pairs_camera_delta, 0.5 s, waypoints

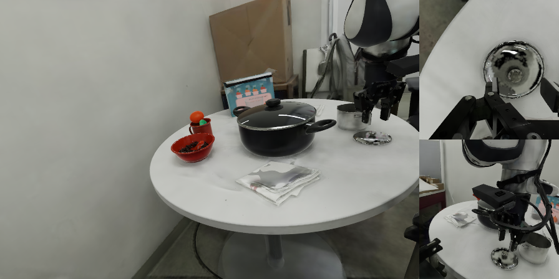R 477 -58 583, 21 89 40, -97 25 -5, 49. Camera 345, -21 -89 -40

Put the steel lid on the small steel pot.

position x=+7 y=+38 z=+18 grip=-7
